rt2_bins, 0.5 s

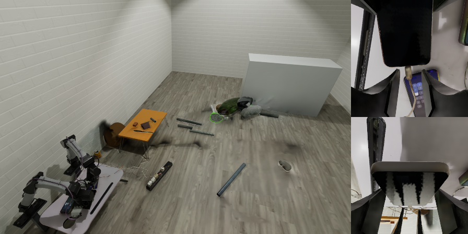R 378 -52 323, -6 16 -99, -96 -30 1, 76. L 348 41 340, 5 -52 -85, -96 -26 10, 33. Camera 1237 -589 1611, -23 79 -56, 96 28 0

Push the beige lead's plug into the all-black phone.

0 128 124 122 128 128 109 80 126 149 163 128 128 137 106
